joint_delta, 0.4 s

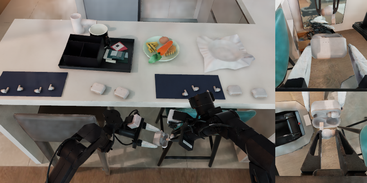R joints 21 117 -89 43 29 -48, 343 -112 56, 13 55 -82, 97 -25 -2, 23. L joints -29 154 -73 -83 -72 -7, 357 -53 8, -21 -98 -2, -98 21 0, 60. Camera 5 15 751, 61 2 -79, 6 -100 2

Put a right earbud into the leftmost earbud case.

R517507516483496499477 L500500500500500500460
